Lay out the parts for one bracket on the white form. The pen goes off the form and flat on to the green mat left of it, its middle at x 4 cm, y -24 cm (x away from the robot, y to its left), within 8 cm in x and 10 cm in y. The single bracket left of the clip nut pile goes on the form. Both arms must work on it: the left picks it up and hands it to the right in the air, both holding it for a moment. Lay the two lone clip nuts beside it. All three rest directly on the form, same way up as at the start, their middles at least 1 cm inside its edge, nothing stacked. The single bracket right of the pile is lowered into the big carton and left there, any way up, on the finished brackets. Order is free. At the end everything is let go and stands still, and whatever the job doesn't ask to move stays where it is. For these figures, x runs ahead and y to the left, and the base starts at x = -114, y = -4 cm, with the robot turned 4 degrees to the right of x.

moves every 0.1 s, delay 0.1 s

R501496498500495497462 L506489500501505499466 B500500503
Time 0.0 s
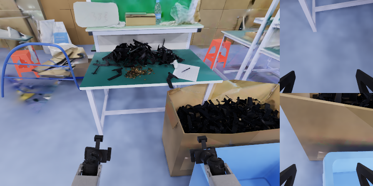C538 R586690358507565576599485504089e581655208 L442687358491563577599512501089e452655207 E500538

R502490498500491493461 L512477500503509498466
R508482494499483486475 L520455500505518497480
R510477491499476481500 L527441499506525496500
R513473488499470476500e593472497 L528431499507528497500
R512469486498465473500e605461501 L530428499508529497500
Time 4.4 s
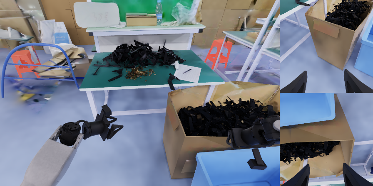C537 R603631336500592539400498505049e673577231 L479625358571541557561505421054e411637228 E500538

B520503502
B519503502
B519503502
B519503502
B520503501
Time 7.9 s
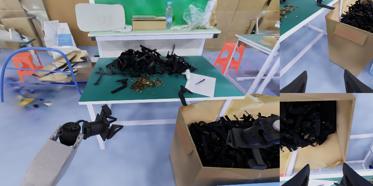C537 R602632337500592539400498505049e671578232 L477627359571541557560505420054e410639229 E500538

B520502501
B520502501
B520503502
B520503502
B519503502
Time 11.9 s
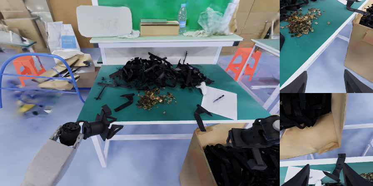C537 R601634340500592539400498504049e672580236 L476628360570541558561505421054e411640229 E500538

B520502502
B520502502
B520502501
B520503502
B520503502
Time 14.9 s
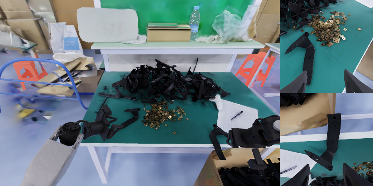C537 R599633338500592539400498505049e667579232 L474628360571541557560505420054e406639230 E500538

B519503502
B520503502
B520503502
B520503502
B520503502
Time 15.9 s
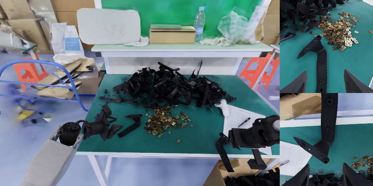C537 R601633336500592539400498505049e670579231 L477627358571541557560505420054e408639228 E500538

B520503502
B520503502
B515502501
B510502501
B505501500
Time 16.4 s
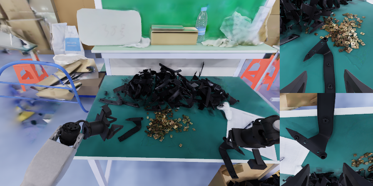C537 R598634337501592539400498506049e667580231 L474628360572541556560505420054e405640230 E500538

hold
hold
hold
R499507497
R499515493
R499533484500499500500
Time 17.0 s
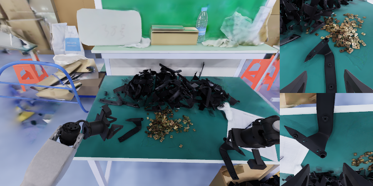C537 R598635337501592540400498506049e667580230 L474628360572541556560505420054e405640230 E500538

R498547476
R500548475
R499540479498499500500
R500525490
R501515499
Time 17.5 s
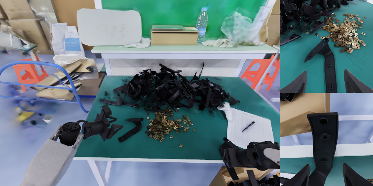C537 R597654327499592539400498503049e667582226 L474628360572541556560505420054e405640230 E500538

R502510502
R499509501
R499508500
R499509499
R499506499500500500476
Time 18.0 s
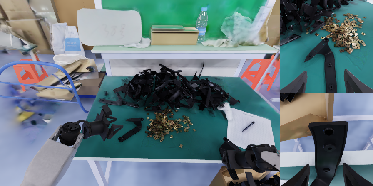C537 R598658328500592540400499503049e666583225 L474628360572541556560505420054e405640230 E500538

R499503499500500500476
R497502499500500501487
R497502499500500501493
R497503499499500502493
R497503498499500501493
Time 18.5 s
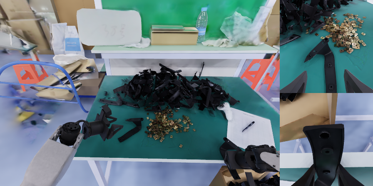C537 R599658328501592540400500504032e666583225 L474628360572541556560505420054e405640230 E500538

R497490499
R498479499
R500473500
R504469504
R506480505
R504491502
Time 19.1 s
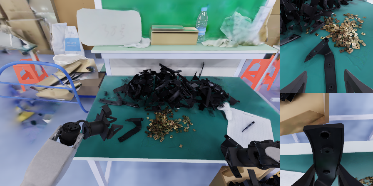C537 R597650328500592539400498504032e667580226 L474628360572541556560505420054e405640230 E500538

R503497500
R502498500
R502498500
R502498500
R502499500
R502499500
hold
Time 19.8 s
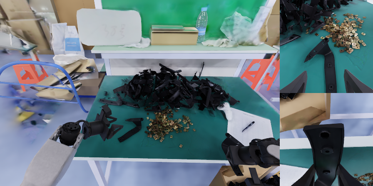C537 R597649328500592540400498504032e668579226 L474628360572541556560505420054e405640230 E500538

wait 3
R500489500
R500478500
R509464495500505502490
R519458491500510504490
R519471492500508501490
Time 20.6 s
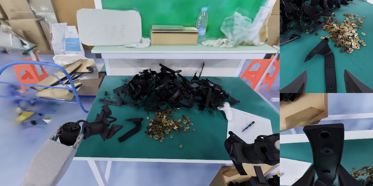C537 R598641325499593537400495508032e669572224 L474628360572541556560505420054e405640230 E500538

R523489488498511502490
R522500484497514505490
R528506477495516506490
R531504479496516504490
R533504478496517504490
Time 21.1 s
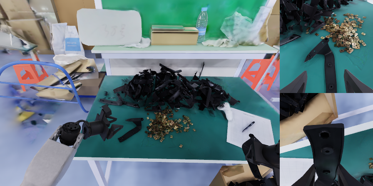C537 R610637317499594533407487534032e672549217 L474628360572541556560505420054e405640230 E500538

R530503481496515504490
R534504477495518505490
R528502482497516504490
R539506476495521505490
R545509471495528509490
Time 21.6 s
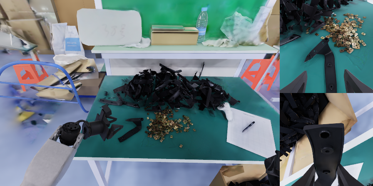C537 R623640305496597526423481561032e671531211 L474628360572541556560505420054e405640230 E500538

R549517470493532509490
R546520475493532508490
R533535483497521506490e501502502
R529549482499510503490e504515508
R519565483498503501490
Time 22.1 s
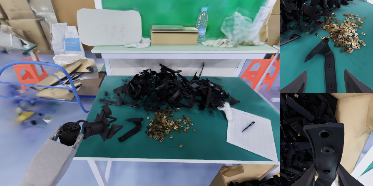C537 R644654293493598521460478589032e670527207 L474628360572541556560505420054e405640230 E500538

R508573487
R498570498
R494547500
R495546500
R499532501
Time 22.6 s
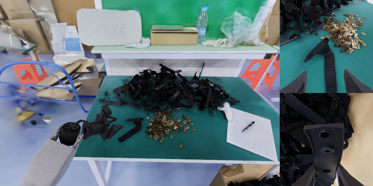C537 R646680289492598518460481590032e673545212 L474628360572541556560505420054e405640230 E500538

R501542501
R496533500
R497543499
R497534498
R498542500
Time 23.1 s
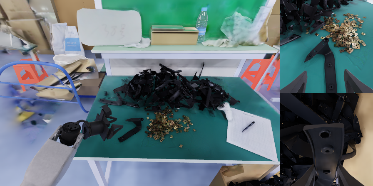C537 R647697290493598518460481590032e672560214 L474628360572541556560505420054e405640230 E500538

R496533499
R498542500
R495533499
R498536500
R495540499
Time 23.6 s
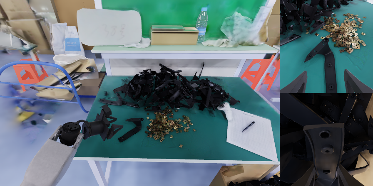C537 R647715290493598518460481590032e669576215 L474628360572541556560505420054e405640230 E500538

R500536501
R495529498
R494514500500500501521
R497505501501500501521
R501501502501500500515
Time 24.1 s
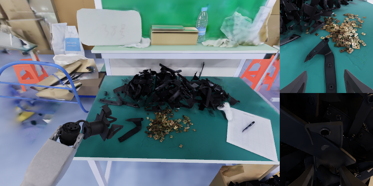C537 R645728290492598518460481590043e666587216 L474628360572541556560505420054e405640230 E500538

R502500501
hold
hold
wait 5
R501489500
R501478500
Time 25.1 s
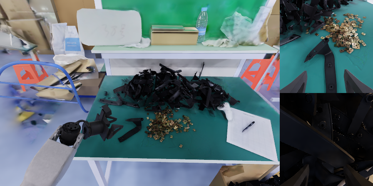C537 R645727290492598518460480590051e666586216 L474628360572541556560505420054e405640230 E500538

R502457500
R503464501
R504458501
R503471499
R497460498
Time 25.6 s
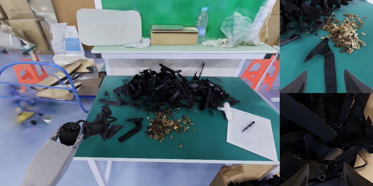C537 R646709290493598519460480589051e670571215 L474628360572541556560505420054e405640230 E500538

R502469499
R501457500
R504466502
R500457501
R502467502
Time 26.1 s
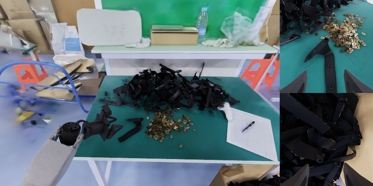C537 R646694289492598518460480590051e673556213 L474628360572541556560505420054e405640230 E500538

R500458501
R502467501
R500457500
R502466501
R500458501
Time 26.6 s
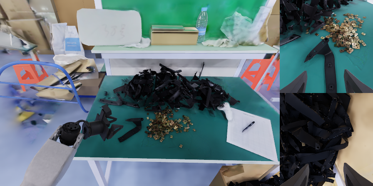C537 R646674289492598518460480590051e672539211 L474628360572541556560505420054e405640230 E500538

R501467501
R501454505e492458498
R501440510e489449496
R504437526499499497478
R509443540498499495477
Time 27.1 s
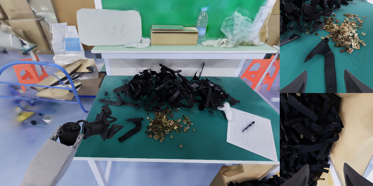C537 R646654292493598517460481590046e670525210 L474628360572541556560505420054e405640230 E500538

R505467555500498496488
R501491536
R498506531499498499500
R498507522497498498500
R497502535500498499500
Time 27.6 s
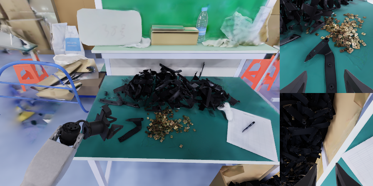C537 R649640313500599515456486589027e671530214 L474628360572541556560505420054e405640230 E500538

R500504531499499498500
R500505532
R495509528499499500500
R496509520
R496506522500499500500
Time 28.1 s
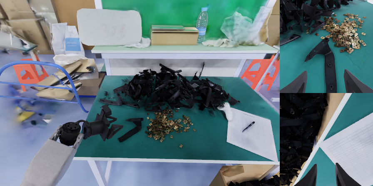C537 R650642328504599513454490588027e672555220 L474628360572541556560505420054e405640230 E500538

R498502526
R498499527501499500500
R497502527500499500500
R497502530500499499500
R495502526
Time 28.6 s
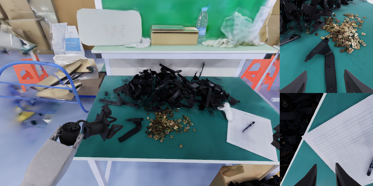C537 R652642339508599512452493587027e669573227 L474628360572541556560505420054e405640230 E500538

R495501542500498499500
R501502559498497496500
R503501581499497495500e453555576
R497501593499495495500e445546590
R496501588499495495500e447533586
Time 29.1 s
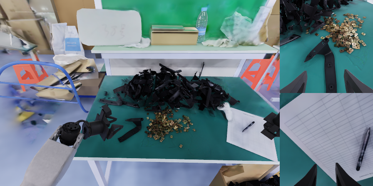C537 R655643355512599511450496587027e660589241 L474628360572541556560505420054e405640230 E500538

R496501582499496494500e450522582
R494504565499496496500e460514565
R492508548500497497500e470508547
R491510531e480504530
R492510513
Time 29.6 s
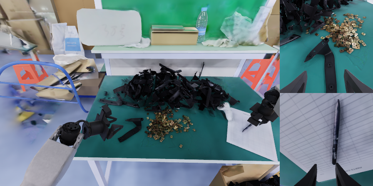C537 R656647376518598510447501585027e648597260 L474628360572541556560505420054e405640230 E500538

R497505502
R501502499
hold
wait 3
R496508495
R493515490
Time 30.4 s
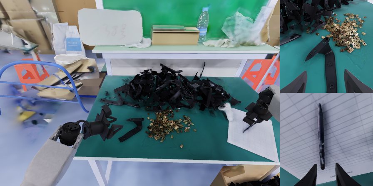C537 R654649378517598511447500584027e646598263 L474628360572541556560505420054e405640230 E500538

R495520491
R497520494
R498514498
R500509500
R500507501
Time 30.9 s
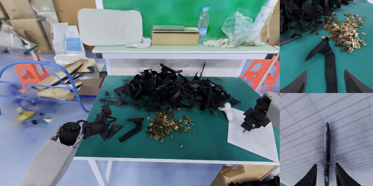C537 R653656375517598511446500584027e647600260 L474628360572541556560505420054e405640230 E500538

R498507501
R496506500499499500479
R497504500499499500479
R496503501500500501491
R495503501
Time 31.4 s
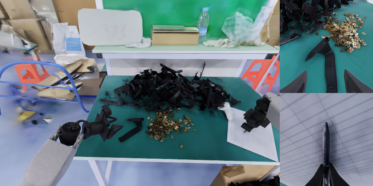C537 R654658375519598511447501585009e646600260 L474628360572541556560505420054e405640230 E500538

R495503501
R495503501
R496503501
R496503500
R496503500
R497502500
R497502500
R498502499
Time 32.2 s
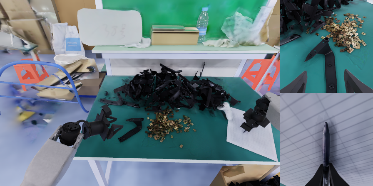C537 R654658375518598511447500585009e646600260 L474628360572541556560505420054e405640230 E500538

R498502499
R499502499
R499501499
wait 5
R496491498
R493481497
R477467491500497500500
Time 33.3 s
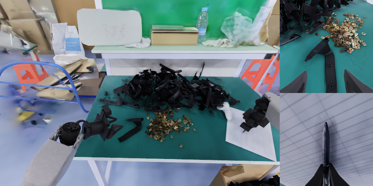C537 R651657374517598510447500585009e647600260 L474628360572541556560505420054e405640230 E500538

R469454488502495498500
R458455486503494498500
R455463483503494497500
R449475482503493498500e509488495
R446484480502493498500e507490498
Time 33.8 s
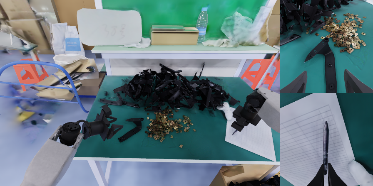C537 R625645366514598511437500578004e649599257 L474628360572541556560505420054e405640230 E500538

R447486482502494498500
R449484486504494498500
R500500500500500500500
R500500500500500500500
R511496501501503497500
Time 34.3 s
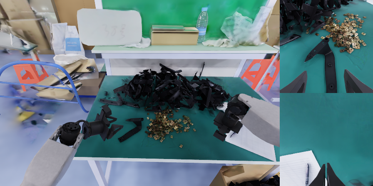C537 R603648357511599509431502572002e648600257 L474628360571541556560505420054e405640230 E500538

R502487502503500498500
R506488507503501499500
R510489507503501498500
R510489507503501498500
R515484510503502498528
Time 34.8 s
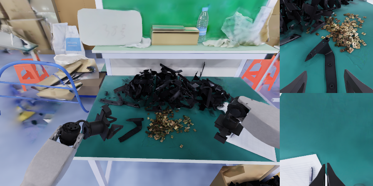C537 R602647355512599509430502572002e649600256 L474628360572541556560505420054e405640230 E500538

R517483511502502499528
R536487519502504499516
R554494525502507499500e510479503
R564498529502509499500e510479504
R566493530502508499500
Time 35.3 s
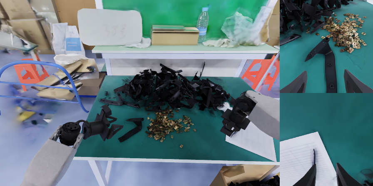C537 R618646364512599510436500576029e650596258 L474628360572541556560505420054e405640230 E500538

R551493525502506500500
R537497518501505499500
R520502510
R506507506
R500505502e502496501
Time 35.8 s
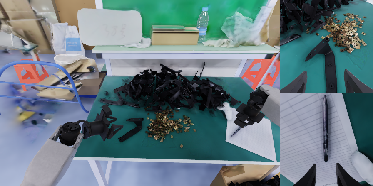C537 R635646371514599510442500581029e651593260 L474628360572541556560505420054e405640230 E500538

Re503494500
R505495502
R507490504
R507492503
R506495501
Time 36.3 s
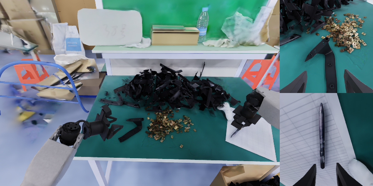C537 R633648371514599510440500580029e651593260 L474628360572541556560505420054e405640230 E500538

R504497501
R502498501
hold
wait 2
R496508494499500501493
R491518488498501502493
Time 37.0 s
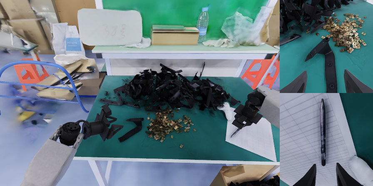C537 R633647372514598511441500580028e651593260 L474628360572541556560505420054e405640230 E500538

R493523489
R495525491
R496519495
R498513497
R498510499
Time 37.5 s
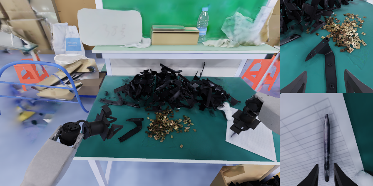C537 R632655369512599510442499581022e651594258 L474628360572541556560505420054e405640230 E500538

R498509499
R497508498
R497506498
R498504498
R498504499
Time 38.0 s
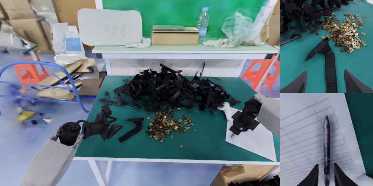C537 R632656369512599510442499581022e651595258 L474628360572541556560505420054e405640230 E500538

R498504499
R498504499e501497502
R498503499e501497501
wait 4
R500501500
R500502500
R500502500500500500484
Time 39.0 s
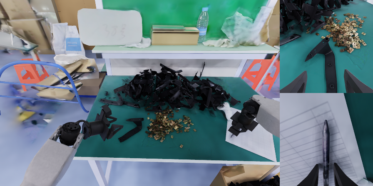C537 R632658369513599509441500581022e651595259 L474628360572541556560505420054e405640230 E500538

R499501500500500500484
R499501500500500500494
hold
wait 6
R496490498
R492480497500499500500
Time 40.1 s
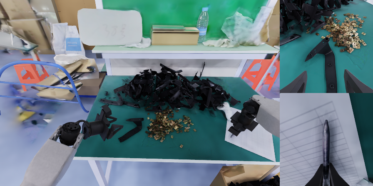C537 R631657369513599509442500581009e651594258 L474628360572541556560505420054e405640230 E500538

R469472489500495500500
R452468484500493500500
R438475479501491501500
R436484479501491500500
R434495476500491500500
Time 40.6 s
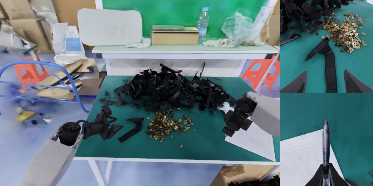C537 R609646360512599510433500575006e651594258 L474628360572541556560505420054e405640230 E500538

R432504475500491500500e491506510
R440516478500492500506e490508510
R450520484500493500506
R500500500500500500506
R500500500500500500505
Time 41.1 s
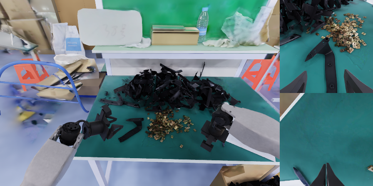C537 R584653350510599510425501566001e648597261 L474628360572541556560505420054e405640230 E500538

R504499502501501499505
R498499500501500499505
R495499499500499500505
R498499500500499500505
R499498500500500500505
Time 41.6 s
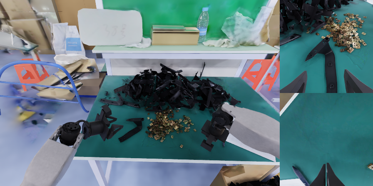C537 R586653351511599511426501567002e648597261 L474628360572541556560505420054e405640230 E500538

R500498500500500500505
R510497502499496501527
R519496503499493501527
R538493507498488501515
R555490509497484501500
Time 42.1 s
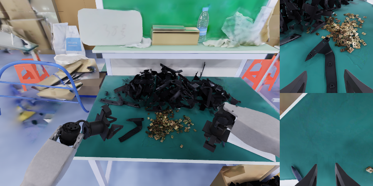C537 R589653351507599509418501557027e650595259 L474628360572541556560505420054e405640230 E500538

R549490509498488501500
R535491507500493500500
R515496503
R502499500e503494500
Re502495501
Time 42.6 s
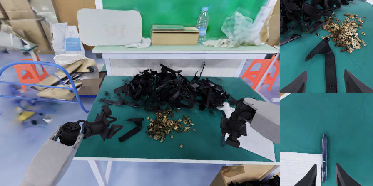C537 R605650354506599509411501545027e655589255 L474628360572541556560505420054e405640230 E500538

R501497501
R502495502
R502496502
hold
hold
